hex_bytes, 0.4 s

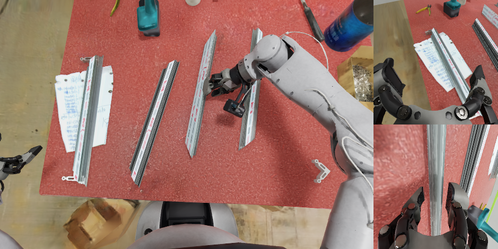R 78 709 282, -66 74 -14, -75 -64 14, 40. L -448 568 100, 34 26 90, 93 2 -36, 121. Camera 753, 0 97 22, 100 0 0

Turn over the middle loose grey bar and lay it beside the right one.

7D07FF8A4800800800AC8800800800800800800000
